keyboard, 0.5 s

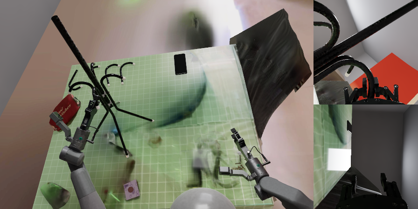R 157 1043 494, -33 5 94, -10 -100 2, 49. L -397 774 579, 46 -44 77, 13 -83 -55, 14. Camera 1206, -15 82 55, 98 18 0

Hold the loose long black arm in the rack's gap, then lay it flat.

L> d18 r21 s41 k1 j3 x14
